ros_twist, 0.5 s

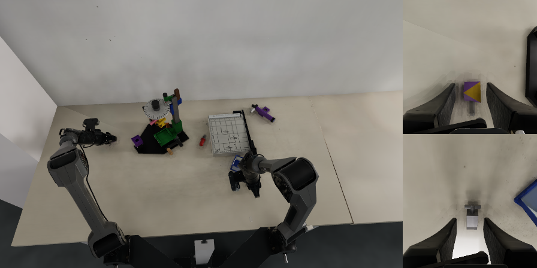R 226 -245 -14, 1 -27 -96, 100 8 -1, 36. L 492 409 -12, 42 -40 -81, -22 -92 34, 42. Camera -130 5 992, 53 -3 -85, -6 -100 0

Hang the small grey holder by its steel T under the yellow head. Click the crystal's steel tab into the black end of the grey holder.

right_twist: {linear: {x: -0.001, y: 0.000, z: 0.000}, angular: {x: 0.00, y: -0.01, z: -0.01}}
right_gripper: {position: 0.000}
left_twist: {linear: {x: 0.001, y: 0.000, z: 0.000}, angular: {x: 0.00, y: 0.00, z: 0.00}}
left_gripper: {position: 0.000}
